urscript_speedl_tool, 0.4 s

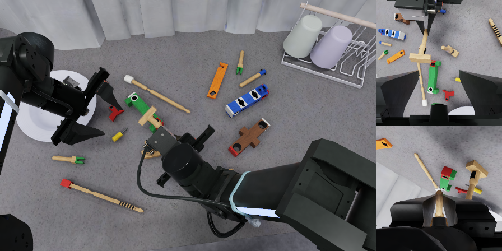R -27 644 226, -34 61 72, -68 36 -63, 12. L -163 552 239, 52 85 3, -62 40 -68, 65. Camera 756, 1 92 38, 100 -1 0

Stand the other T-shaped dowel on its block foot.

speedl(in_tool([0.003, 0.079, -0.042, -0.05, -0.16, -0.64]), a=5) # right
rq_move(255) # right
speedl(in_tool([0.000, 0.000, 0.000, 0.00, 0.00, 0.00]), a=5) # left
rq_move(67) # left
